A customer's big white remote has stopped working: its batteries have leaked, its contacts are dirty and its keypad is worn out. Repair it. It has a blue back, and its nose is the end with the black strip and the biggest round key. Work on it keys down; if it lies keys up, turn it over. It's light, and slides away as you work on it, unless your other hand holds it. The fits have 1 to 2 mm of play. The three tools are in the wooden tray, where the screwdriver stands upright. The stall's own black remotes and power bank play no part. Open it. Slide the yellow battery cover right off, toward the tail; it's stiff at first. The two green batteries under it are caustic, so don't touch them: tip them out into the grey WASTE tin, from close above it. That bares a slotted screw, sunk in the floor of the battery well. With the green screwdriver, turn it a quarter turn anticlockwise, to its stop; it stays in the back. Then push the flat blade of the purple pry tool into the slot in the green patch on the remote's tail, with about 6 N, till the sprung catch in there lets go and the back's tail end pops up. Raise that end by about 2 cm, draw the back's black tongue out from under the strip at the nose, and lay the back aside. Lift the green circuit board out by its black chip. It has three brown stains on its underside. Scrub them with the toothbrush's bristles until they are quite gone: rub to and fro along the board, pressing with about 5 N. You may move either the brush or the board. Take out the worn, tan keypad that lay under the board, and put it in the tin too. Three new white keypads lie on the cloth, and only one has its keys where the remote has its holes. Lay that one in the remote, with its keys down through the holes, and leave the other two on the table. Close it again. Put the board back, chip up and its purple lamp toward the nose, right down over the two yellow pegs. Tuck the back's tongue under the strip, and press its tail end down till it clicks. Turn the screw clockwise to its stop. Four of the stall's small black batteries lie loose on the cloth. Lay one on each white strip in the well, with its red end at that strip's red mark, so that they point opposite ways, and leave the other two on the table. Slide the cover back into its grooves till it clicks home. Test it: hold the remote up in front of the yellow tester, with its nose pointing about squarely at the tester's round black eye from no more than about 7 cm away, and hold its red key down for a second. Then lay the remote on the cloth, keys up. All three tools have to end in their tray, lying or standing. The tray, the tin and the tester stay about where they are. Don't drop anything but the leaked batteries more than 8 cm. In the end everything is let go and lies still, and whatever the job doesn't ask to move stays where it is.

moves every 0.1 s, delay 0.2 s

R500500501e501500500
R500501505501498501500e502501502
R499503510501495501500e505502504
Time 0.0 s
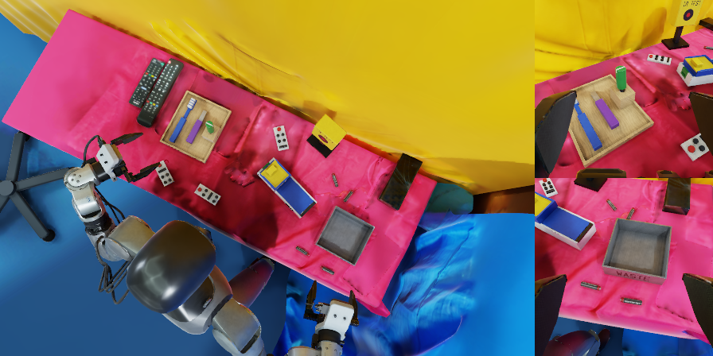C582 R539735218520558579596505472081e501731168 L429737301583527549551499414082e402746241

R499505516502493502500e507503506
R499506521502490502500e510503508
R498508526503488503500e513503510
R496509530503485503500e514503512
R494510534503484503500e515503514
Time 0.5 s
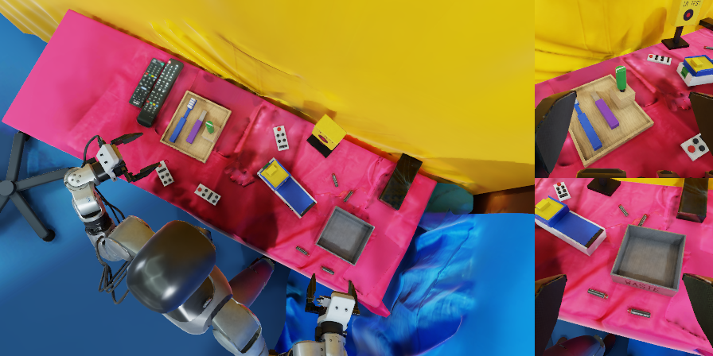C582 R538737224510556582598509481081e503732170 L429737301583527549551499414082e402746241

R491511537502482503500e517502516
R488513540502481503500e518502518
R486514541501480502500e518501520
R483515542501480501500e519499521
R481515541500479501500e519497522
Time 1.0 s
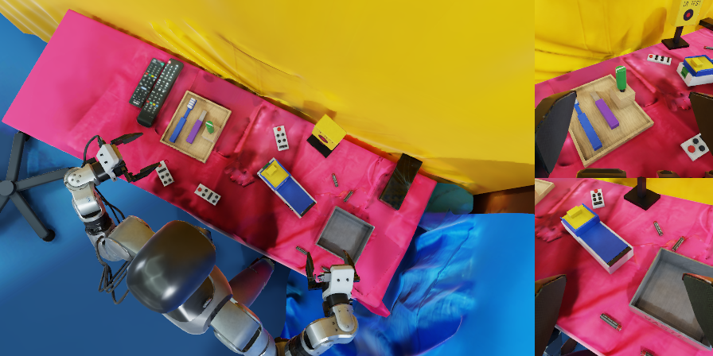C582 R535742239487551585599515506081e510734177 L429737301583527549551499414082e402746241

R479517539499479500500e519496523
R479518537498480499500e518494524
R478520533497481498500e517493523
R479520530496482497500e516491523
R481521526495483495500e515490523
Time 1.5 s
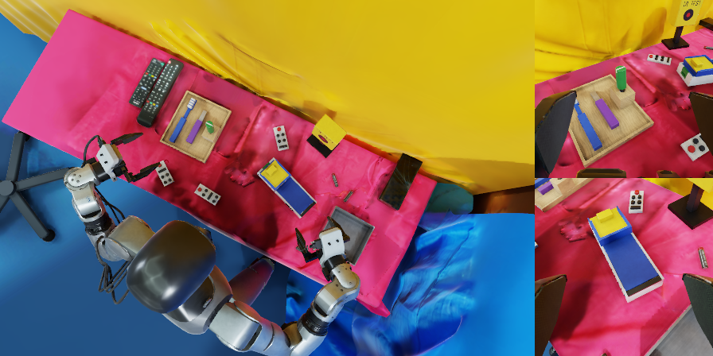C582 R527749256462552577592516535081e518733187 L429737301583527549551499414082e402746241

R484522522495484494500e514489522
R487522517495485493500e513488521
R491522514495487492500e511487519
R496521511495489491500e510487518
R500519508495491491500e509486517
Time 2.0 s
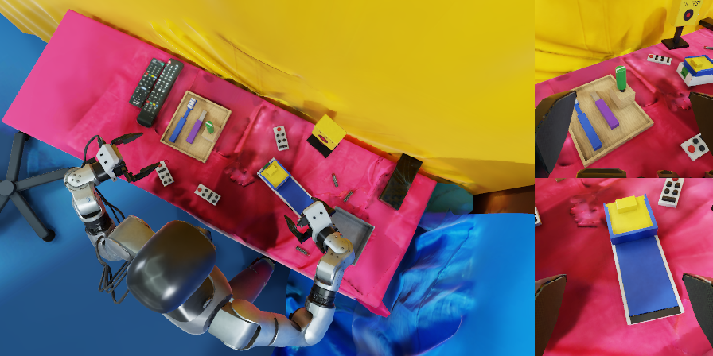C582 R520759266450561561583513555081e524729197 L429737301583527549551499414082e402746241

R504517505495492491500e508486515
R507515503495493491500e507487514
R510512502496494491500e506488512
R512509502497496491500e505488510
R512506502499497492500e504489508
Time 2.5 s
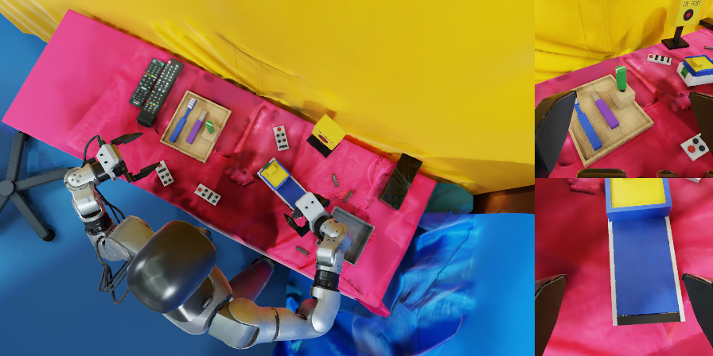C582 R521769268451574547575508565081e528723204 L429737301583527549551499414082e402746241

R511503502499497493500e504491506
R509500503500498495500e503493505
R508497504501499496500e502494504
R506495505502500498500e502496502
R505492506503500499500
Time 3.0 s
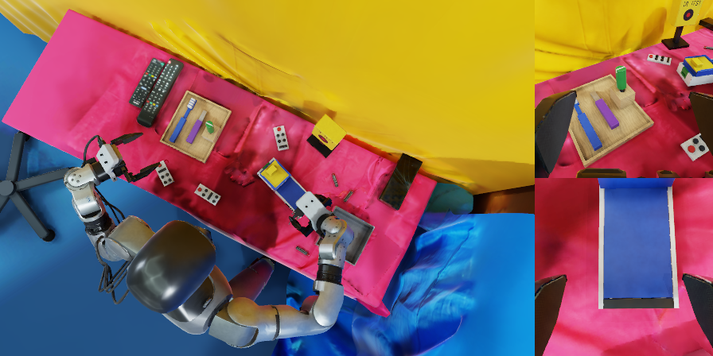C582 R524773267456580541573505568081e529721207 L429737301583527549551499414082e402746241

R504491507503500499500
R503491507503500499500
R503491507503500499500
R503491507503500499500
R503491506503500499500
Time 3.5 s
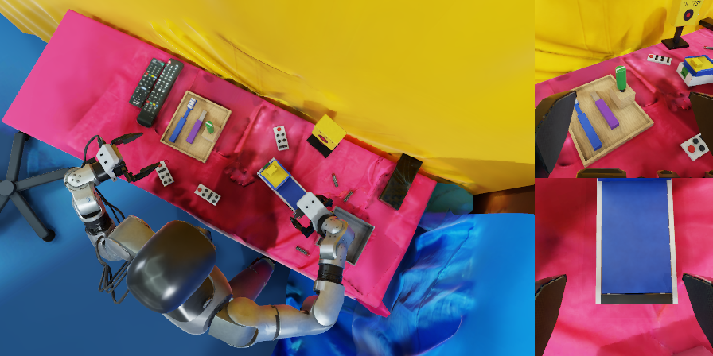C582 R525774267456580541573505568081e529720207 L429737301583527549551499414082e402746241

R503491507503500499500
R503491507503500499500
R502492507503500499500
R502491507503500499500
R502491507503500499500
R502492507503500499500
R503492506
R503492506
R503492506
R503492506
R502492506
R502492506
R501494505
R502495504
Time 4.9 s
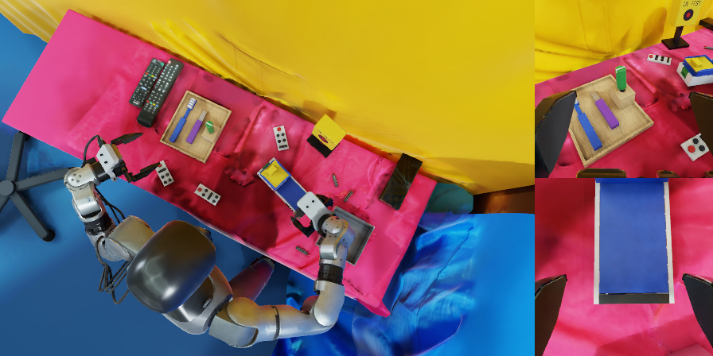C582 R525773267457580542573504568081e529720207 L429737301583527549551499414082e402746241

R502495504
R502495504
R502495504
R502496503
R502496503
R501497503
R501497502
R501497502 L501500500e500500501
R501497502 L504500501500502498500e501501502
R501497502 L509500502500504497500e502502505
R501497502 L515500503500506495500e504503508
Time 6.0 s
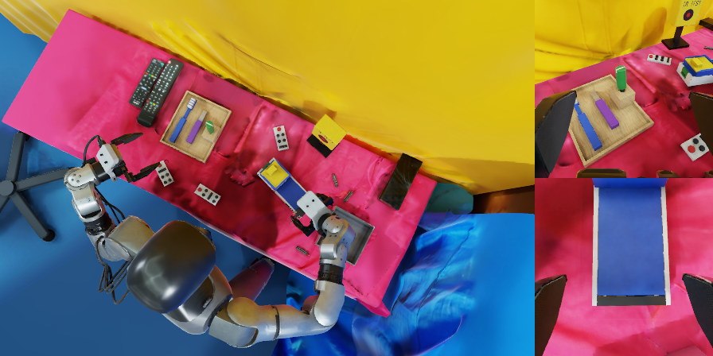C582 R525772268457580542573503568081e529720207 L429737301583527549551499414082e402746241

R501498502 L521500504500509494500e505504511
R501498502 L527499504499511492500e506504514
R501499501 L532499503499514491500e507505516
L537498502499516490500e509505518
L541497501499518490500e511505520
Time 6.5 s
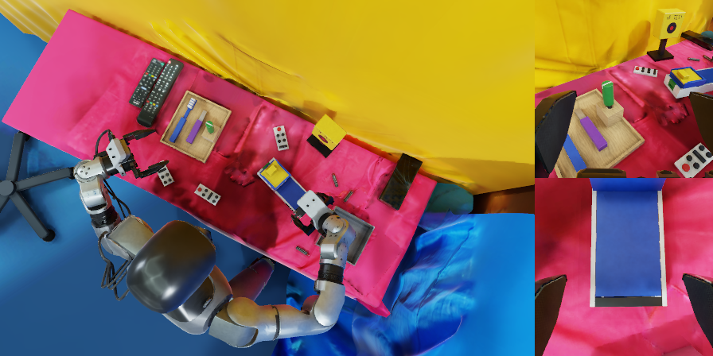C582 R525772268457579543573503568081e529720207 L437736302590519539541495409082e404748245

L545496499499519490500e512504522
L549495496499521491500e514503523
L552494492499523491500e515502524
L554493488500524492500e516501526
L555493484500525493500e518499526
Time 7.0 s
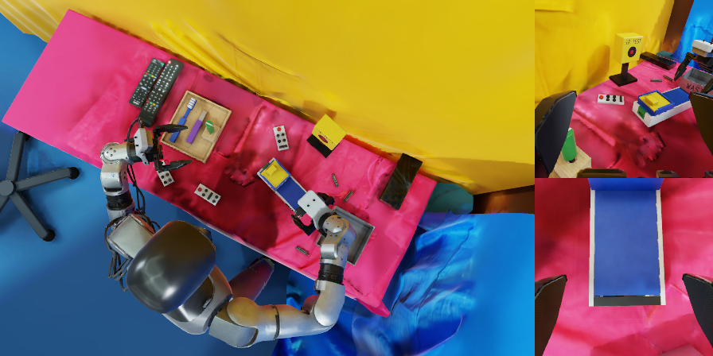C582 R525772268457579543573503568081e529719207 L455734302599505514514489402082e410750255

L556492480500526495500e519497527
L555493476501527497500e520495528
L553494471502527499500e521493527
L551497468503526501500e522491526
L548499465504526503500e522489526
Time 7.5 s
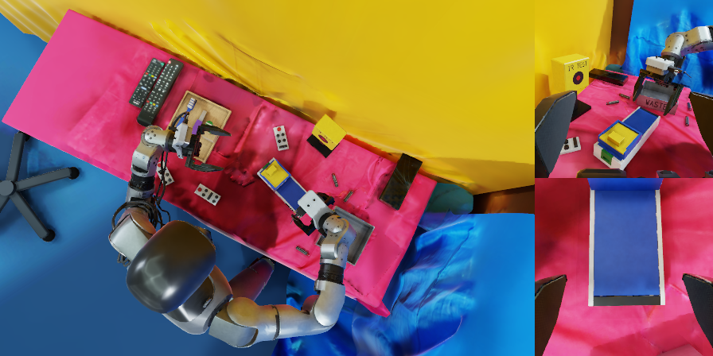C582 R525772268457579543573502568081e529719207 L479731295597496477476490403082e418749266

L544502464505525505500e522486525
L539506463506524508500e521484524
L534510464507522510500e521482523
L529514467509520511500e520480521
L524518470510518512500e520479520
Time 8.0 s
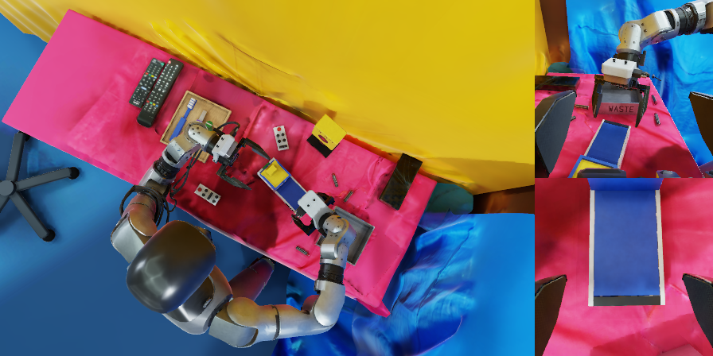C582 R525772268457579543573502568081e529719207 L498731281582505443444493418082e427743277

L519522475512516513500e519478518
L515524481513514514500e518477517
L511526488514512514500e517476515
L507527495515509515500e515475514
L504527502516507514500e513475512
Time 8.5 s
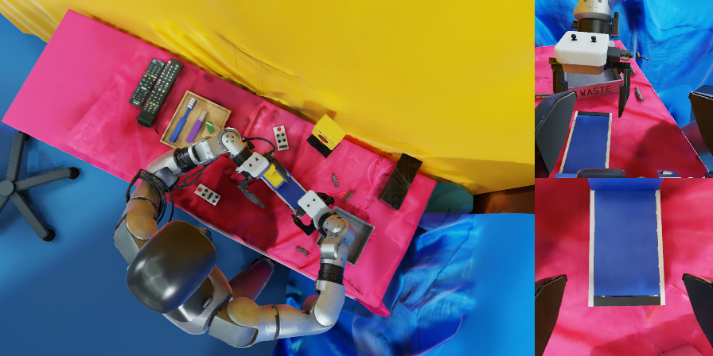C582 R525772268457579543573502568081e529719207 L506741270562531428426492433082e435734286

L501525509516505514500e512475510
L499523515516503513500e510476509
L497521521516501512500e509476508
L496517525517499510500e507477507
L496514528516498509500e506478505
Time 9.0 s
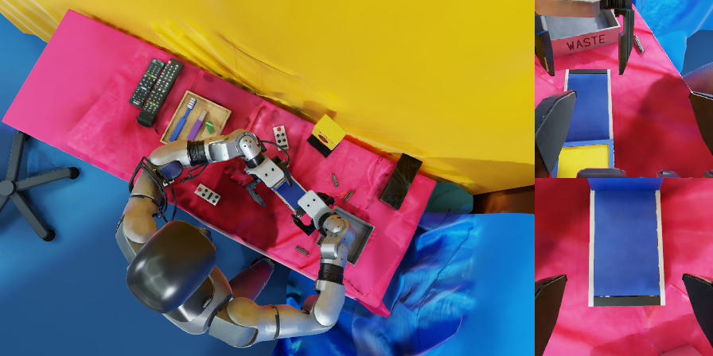C582 R525772268457579543573502568081e529719207 L506754272545560434422490438082e441724290

L495510530516498508500e506479504
L495506531515498507500e506480503
L495502531514497506500e504482503
L496499528512497504500e504484502
L498497526510497503500e503485502
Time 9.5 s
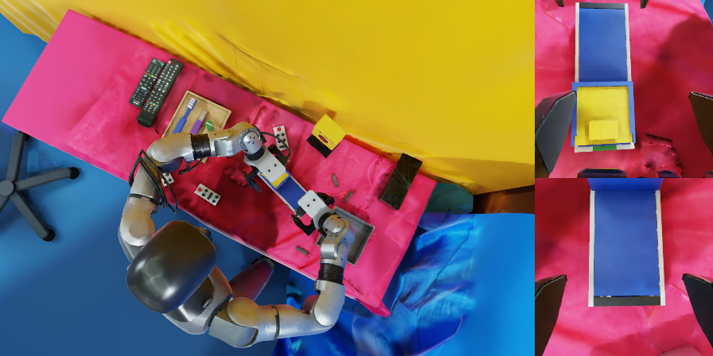C582 R525772268457579543573502568081e529719207 L503762283535579450425492435082e443716292

L499495523509497502500e503487501
L501494518507498501500e503490501
L502493512505499499500e501493501
L504491509503499498500e501494500
L506490506503499497500
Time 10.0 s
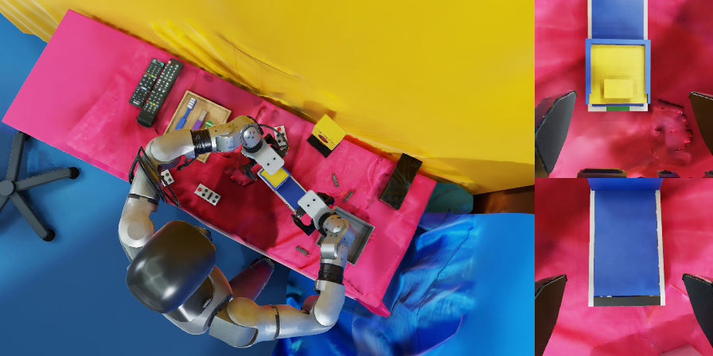C582 R525772268457579543573502568081e529719207 L500764291530587461427494432082e443712293

L506489505502499497500
L506489505502500497500
L506489504502500497500
L507489504502500497500
L507490504502500497500
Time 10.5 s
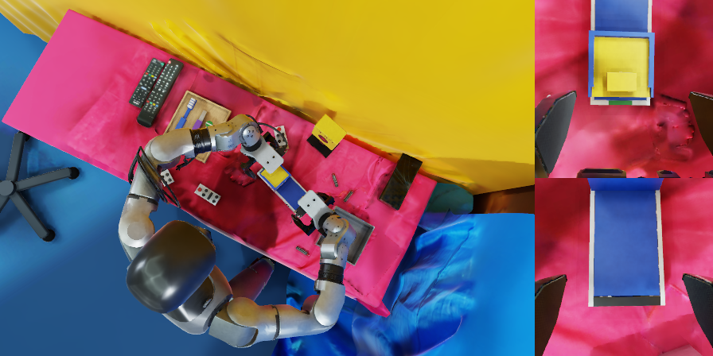C582 R525772268457579543573502568081e529719207 L499764292530588462427495431082e443712293

L506490504502500497500
L507490503502500497500
L506490503502500497500
L506490504502500498500
L506490504502500498500
L506490504502500498500
L507490503502500497500
L507490503502500497500
L505492503
L505493502
L505493502
L505493502
L505493502
L504493502
L504493502
L505493502
L504493503
L504493503
L505493502
L505493503
L505493503
L505493502
